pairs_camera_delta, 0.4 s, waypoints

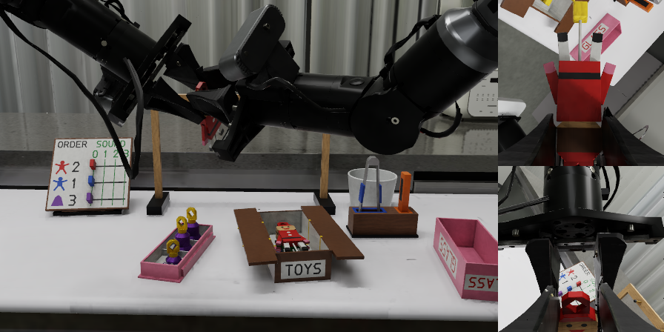R -51 -85 524, -83 -16 53, 43 -79 43, 28. L -56 -75 549, 81 54 23, 41 -81 43, 30. Camera 323, 0 -97 -25

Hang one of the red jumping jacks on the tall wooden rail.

R: position x=+0 y=+0 z=+0 rotation rx=+0.0 ry=+0.2 rz=-0.2 grip=-25 | L: position x=+1 y=+0 z=-1 rotation rx=-0.1 ry=+0.2 rz=+0.0 grip=-11
